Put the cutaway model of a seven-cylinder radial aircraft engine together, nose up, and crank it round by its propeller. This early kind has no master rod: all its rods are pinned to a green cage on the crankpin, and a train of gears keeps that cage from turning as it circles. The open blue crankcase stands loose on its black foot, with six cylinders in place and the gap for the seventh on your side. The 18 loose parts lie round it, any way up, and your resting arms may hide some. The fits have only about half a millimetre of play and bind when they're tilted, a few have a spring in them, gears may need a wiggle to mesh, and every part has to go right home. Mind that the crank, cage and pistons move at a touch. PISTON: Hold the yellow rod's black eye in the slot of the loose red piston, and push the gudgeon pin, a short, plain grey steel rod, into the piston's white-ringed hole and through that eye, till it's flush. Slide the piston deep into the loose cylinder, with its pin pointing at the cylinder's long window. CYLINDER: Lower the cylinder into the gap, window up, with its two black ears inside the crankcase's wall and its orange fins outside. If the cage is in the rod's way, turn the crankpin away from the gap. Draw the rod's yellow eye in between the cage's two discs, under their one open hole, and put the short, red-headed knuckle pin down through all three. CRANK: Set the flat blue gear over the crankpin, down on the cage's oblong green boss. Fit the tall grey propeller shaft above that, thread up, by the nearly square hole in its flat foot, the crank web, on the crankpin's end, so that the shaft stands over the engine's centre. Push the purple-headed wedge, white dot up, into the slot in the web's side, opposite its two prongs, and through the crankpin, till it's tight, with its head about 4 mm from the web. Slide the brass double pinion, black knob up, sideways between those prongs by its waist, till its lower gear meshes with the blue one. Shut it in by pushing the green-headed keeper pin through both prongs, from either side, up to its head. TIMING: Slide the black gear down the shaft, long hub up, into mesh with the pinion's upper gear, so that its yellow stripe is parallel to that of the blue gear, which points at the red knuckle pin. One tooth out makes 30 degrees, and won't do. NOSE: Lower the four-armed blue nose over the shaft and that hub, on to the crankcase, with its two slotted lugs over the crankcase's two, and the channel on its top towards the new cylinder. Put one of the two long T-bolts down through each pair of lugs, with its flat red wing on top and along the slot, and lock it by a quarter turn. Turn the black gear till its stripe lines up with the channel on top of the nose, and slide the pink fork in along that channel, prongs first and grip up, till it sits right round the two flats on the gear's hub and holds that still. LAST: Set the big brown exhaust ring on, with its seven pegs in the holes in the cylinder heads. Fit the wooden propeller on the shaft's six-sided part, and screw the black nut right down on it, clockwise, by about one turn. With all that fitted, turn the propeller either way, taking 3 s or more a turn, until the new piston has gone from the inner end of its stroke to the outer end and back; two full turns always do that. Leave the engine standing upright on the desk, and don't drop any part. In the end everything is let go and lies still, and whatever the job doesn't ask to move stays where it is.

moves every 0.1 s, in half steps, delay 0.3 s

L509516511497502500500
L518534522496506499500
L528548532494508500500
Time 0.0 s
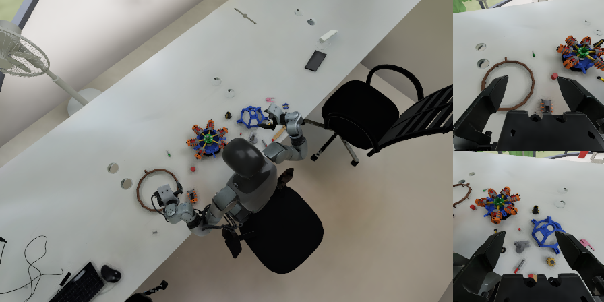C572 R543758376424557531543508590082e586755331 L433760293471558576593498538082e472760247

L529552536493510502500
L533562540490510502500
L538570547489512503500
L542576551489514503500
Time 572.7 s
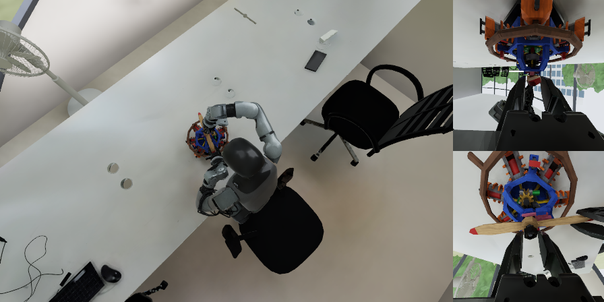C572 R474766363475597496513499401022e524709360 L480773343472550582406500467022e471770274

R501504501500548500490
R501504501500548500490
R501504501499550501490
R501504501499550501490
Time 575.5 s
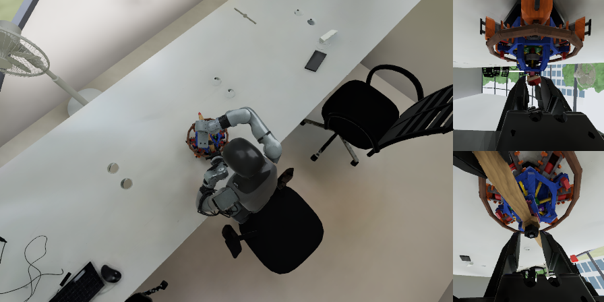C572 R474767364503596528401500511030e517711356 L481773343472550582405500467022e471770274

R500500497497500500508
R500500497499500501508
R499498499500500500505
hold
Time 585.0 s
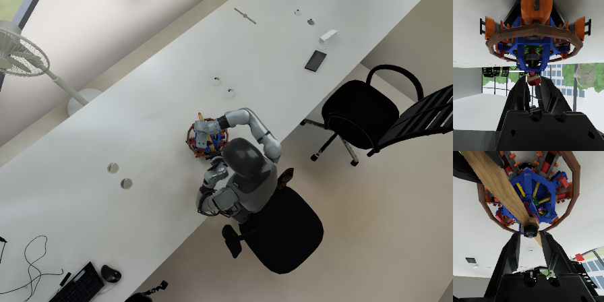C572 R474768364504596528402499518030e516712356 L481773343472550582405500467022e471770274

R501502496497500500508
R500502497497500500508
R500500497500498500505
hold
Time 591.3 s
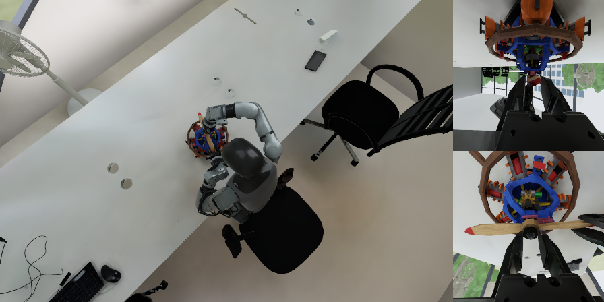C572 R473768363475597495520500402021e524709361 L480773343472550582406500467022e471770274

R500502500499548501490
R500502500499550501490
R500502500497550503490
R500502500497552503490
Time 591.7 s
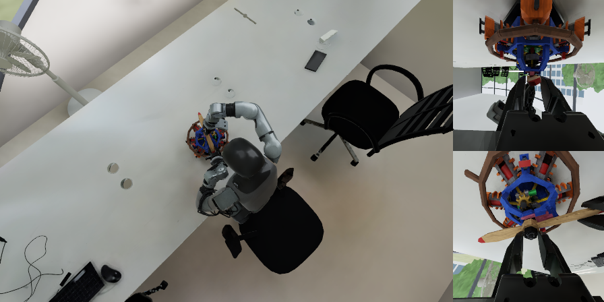C572 R474768363475597502493501400021e524711361 L480773343472550582406500467022e471770274

R500502503497552503490
R500502503499552501490
R500502503497554503490
R502502504497554503490
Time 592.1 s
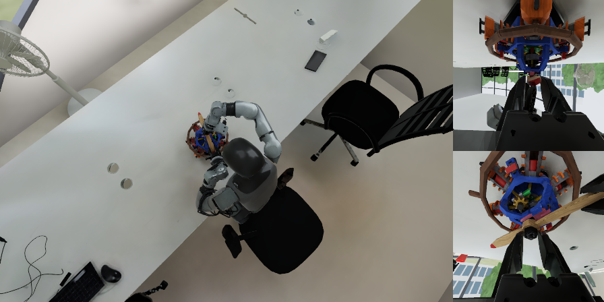C572 R474768363476597510466501406021e525712362 L480773343472550582406500467022e471770274

R500502503497554503490
R500502506497556503490
R500500500500500500490
R500500500500500500490
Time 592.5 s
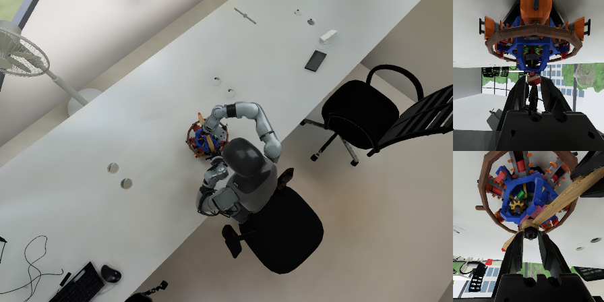C572 R473768363479596517442502419021e525712362 L480773343471550582406500467022e471770274

hold
R500500500499508501490
hold
hold
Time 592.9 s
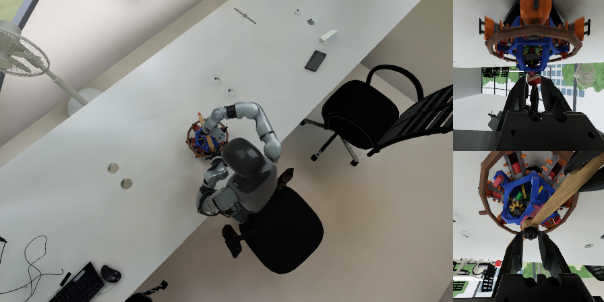C572 R474768363480596518438502422021e525712362 L480773343471550582406500467022e471770274

hold
R500500500499504501514 L500500500500500500514
R500500500499504501507 L500500500500500500506
R501500499499502499511 L500500500500502500510
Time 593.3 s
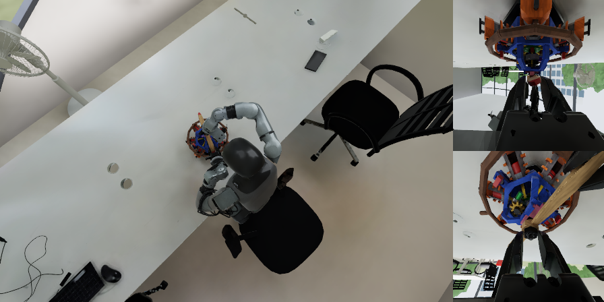C572 R473768363480596519437502422021e525712362 L480773343471550582406500467022e471770274

R503502491
R503504491
R500502494
hold
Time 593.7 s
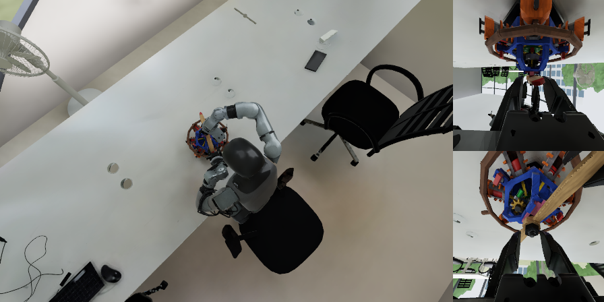C572 R474768363480596519435502424032e526712362 L480773343472550582406500467033e471770274

hold
R501494499 L503498494
R501490499 L504494487
R503486500 L507492484
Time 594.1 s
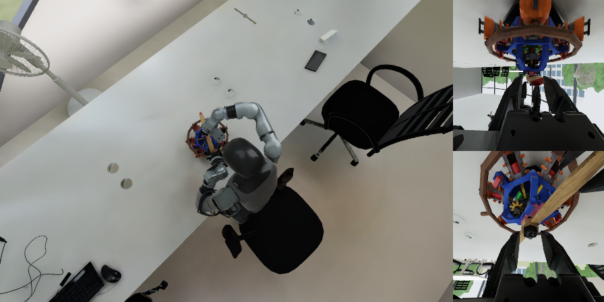C572 R474768363481596519436502423033e525712362 L480773343472550582406500467033e471769274

R501482499 L505490486
R500482500 L507492487
R501484499 L505492489
R501488499 L504494490
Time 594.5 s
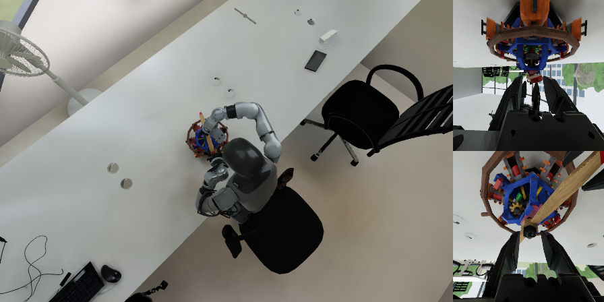C572 R474767362481597518436502424033e525712362 L481772341472550582405500467033e471769273

R501488499 L504494490
R501488499 L503494491
R500486500 L505496491
R501488499 L504496493
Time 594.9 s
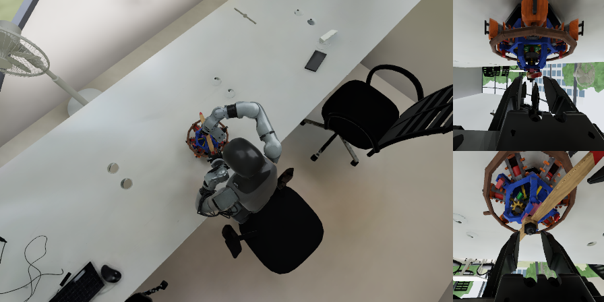C572 R474765362481597518436502424033e526711362 L481771340472550582405500467033e470769273

R501488499 L505496491
R501488499 L505496491
R500488500 L505496491
R501488499 L505496491
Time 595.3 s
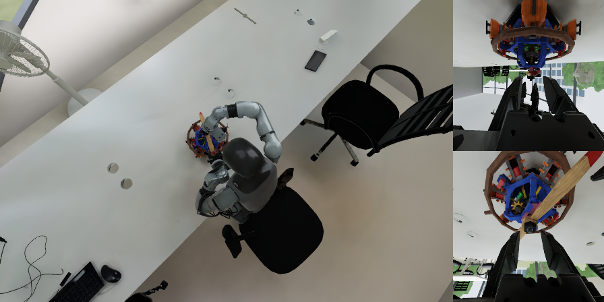C572 R475764362481597518436502423033e526710362 L482770339472550582405500467033e471769272

R501488499 L505494491
R501488499 L505490491
R500488497 L501492493
R500490500 L500494497
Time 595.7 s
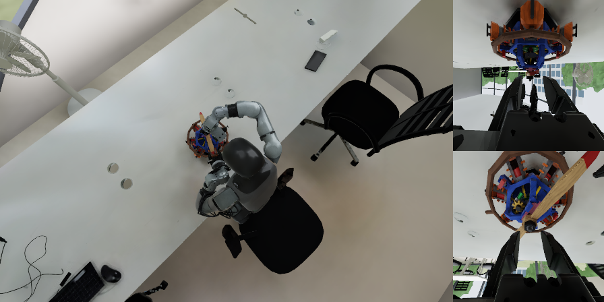C572 R475763362481597518436502424033e527709362 L482770337472551581406501467033e473771273

R500492500 L501496499e492496500
R500494500 L504496498e492496500
R499494501 L506496500
R499496501 L506494500
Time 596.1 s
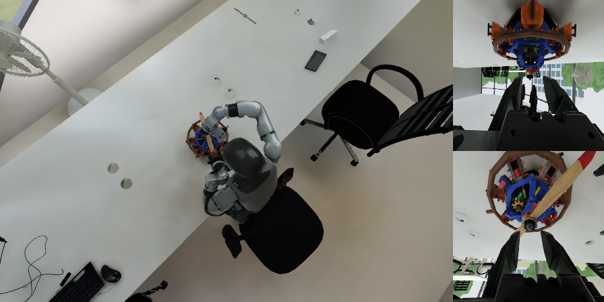C572 R475762361481597518436502423033e527709362 L482769337471551581406500467033e479774274

R499496501 L506496500
L504496498
L503496500e492496500
L501496499e490496499
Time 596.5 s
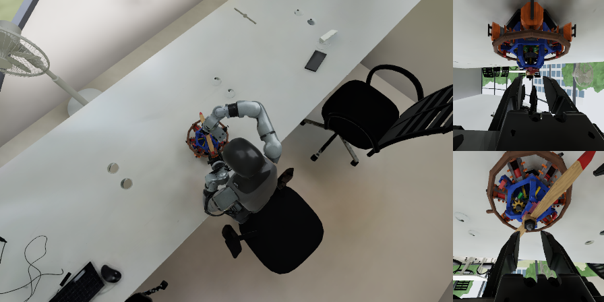C572 R475761361481597518436502423033e527709362 L482769337472551581406500467033e479774274

L503494500
L503494500e496498502
L500496500e490496499
L500494500
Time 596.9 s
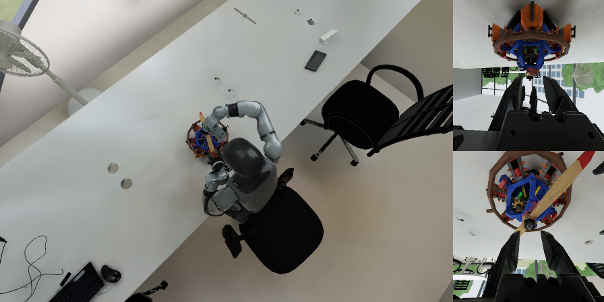C572 R475761361481596518436502423033e527709362 L483769337472551581405500467033e478774274

L503494500
L503494500
L501494499
L499494499
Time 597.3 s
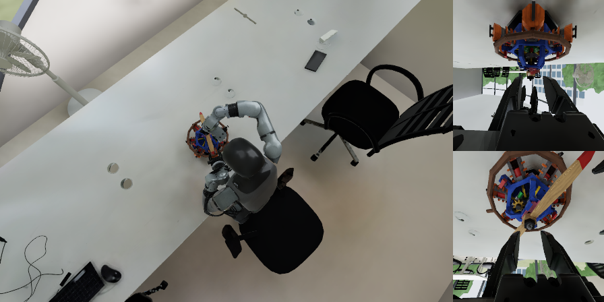C572 R475761361481596518436502423033e527709362 L483769337472551581405500468033e478774274

L501494499
L503494500
L503496500e493496499
L504496498e493496499
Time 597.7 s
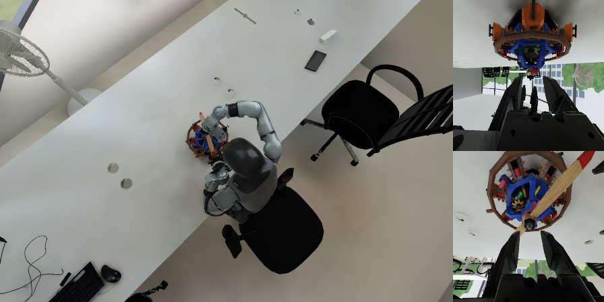C572 R475761361481596518436502423033e527709362 L482769337471551581406500467033e479774274

L503496500
L503494500e494498500
L501496499e490496499
L501496499
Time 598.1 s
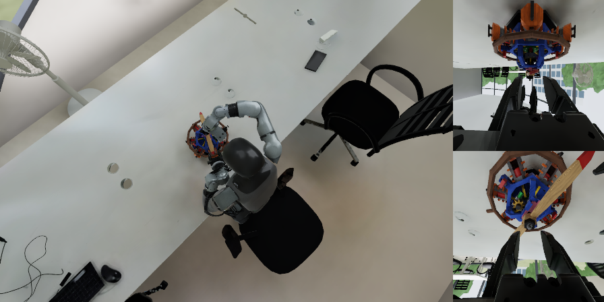C572 R475761361481596518436502423033e527709362 L483769337472551581405500467033e478774274

L503494500
R501476496488496510500 L503494500
R503454491475492518500 L503494500
R505436486468488522500 L503494500
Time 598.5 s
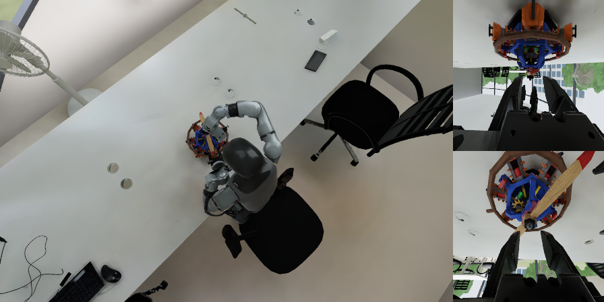C572 R475761361481596518436502423033e528708362 L482769337472551581406500467033e479774274

R504432479465484522500 L503494500
R504454484476488516500 L503494500
R500478489487492507500 L503496500
R498494490496496502500 L501496499
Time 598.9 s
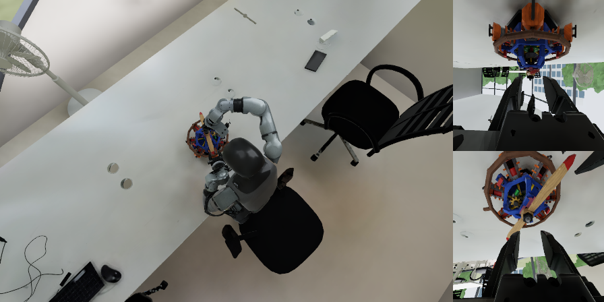C572 R476752361470595504440484422033e532707363 L482769337472551581406500467033e479774274

R498498493 L501496499
R500498494 L501496499
R498500496 L501496499e493496499
R498500496 L500496500e492496500
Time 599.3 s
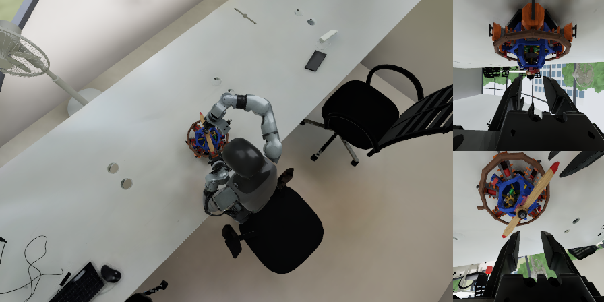C572 R476749360467594499443479421033e534706364 L482769337472551581406500467033e479774274

L501494499
L503494500
L503494500
L501496499
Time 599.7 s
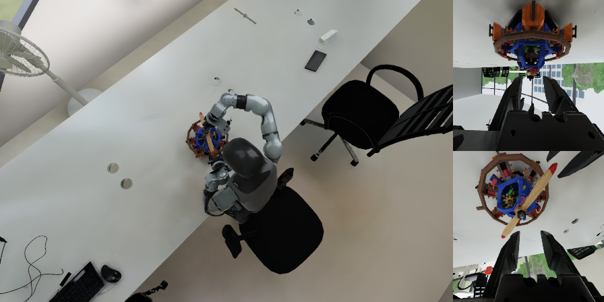C572 R476749360467594498443478421033e534706364 L482770336472552581406500467033e479774274

L501496499
L500494500e492496500
L501494499e492496500
L503494500
